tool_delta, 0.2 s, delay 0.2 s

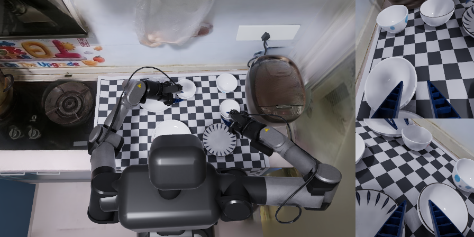R 229 1111 423, -54 60 59, 60 -23 77, 36. L 1 1112 540, 78 61 14, 5 18 -98, 38. Camera 1206, -1 94 35, 100 1 0

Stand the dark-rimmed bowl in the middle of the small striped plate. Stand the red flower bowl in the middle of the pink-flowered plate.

R477504536500500500501 L485505547499500500499
